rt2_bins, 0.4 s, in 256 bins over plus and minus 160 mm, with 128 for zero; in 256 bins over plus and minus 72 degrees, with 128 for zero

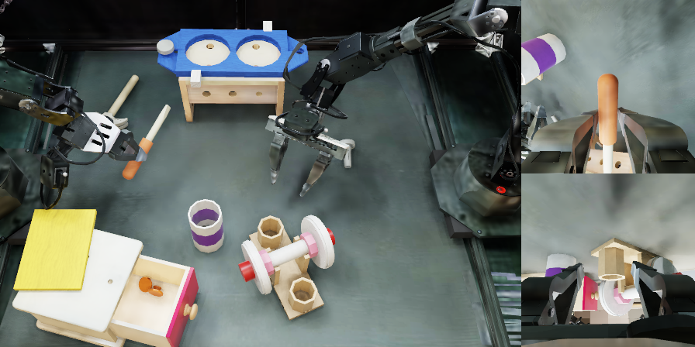R -5 -88 70, -66 35 -66, -48 -88 1, 50. L 35 188 107, 5 -53 -85, 58 71 -40, 20. Camera -500 -11 857, 55 -3 -84, -2 -100 2

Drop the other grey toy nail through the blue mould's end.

0 130 119 128 87 136 85 55 119 119 157 103 133 130 232
